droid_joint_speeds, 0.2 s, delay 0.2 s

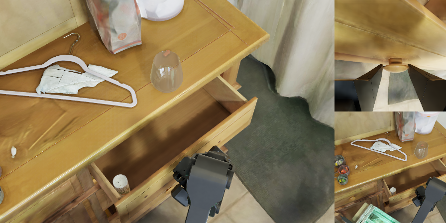R joints -3 132 36 48 -21 -62, 387 43 -182, 65 33 -69, 74 -48 47, 42. Camera -116 -21 950, 50 15 -85, 29 -96 0

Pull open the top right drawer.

[-0.38, -0.20, -0.16, -0.27, -0.04, -0.37, 1.00]
